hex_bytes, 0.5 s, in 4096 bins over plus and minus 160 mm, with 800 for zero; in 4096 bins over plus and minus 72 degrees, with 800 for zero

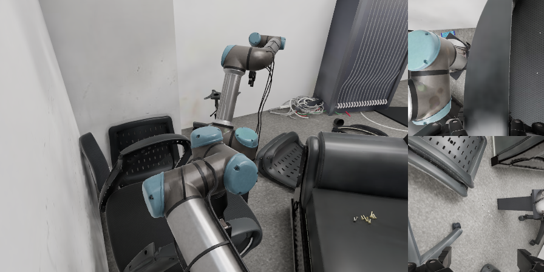R 310 771 1696, -16 85 -51, -28 -53 -80, 88. L 37 666 458, 11 97 -23, -41 25 88, 51. Camera 1322, 0 57 82, 100 0 0

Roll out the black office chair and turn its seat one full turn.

8008008008008008000006BD7BB8117F67E179AE12
